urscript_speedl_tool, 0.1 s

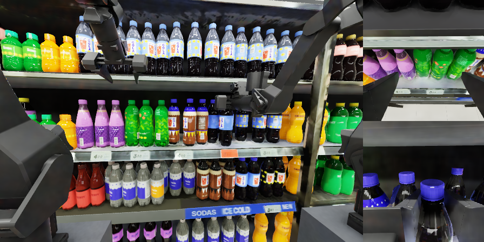R 221 -22 610, -18 -5 98, 98 0 18, 25. L -212 -94 470, -7 64 77, 100 0 9, 86. Camera 194, 0 11 99, 100 -1 0

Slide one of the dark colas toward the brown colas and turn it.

speedl(in_tool([0.003, -0.099, -0.012, 0.88, -0.04, 0.11]), a=5) # right
rq_move(212) # right
speedl(in_tool([0.000, 0.000, 0.000, 0.00, 0.00, 0.00]), a=5) # left
rq_move(0) # left
